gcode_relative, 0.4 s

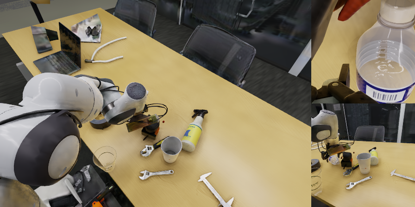R 477 318 36, 12 37 -92, -95 31 0, 84. Camera 182 -212 805, 43 51 -75, 76 -65 0

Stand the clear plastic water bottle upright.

G91 G1 X0.7 Y0.0 Z-0.6 A0.0 B0.0 C0.0 S84.0
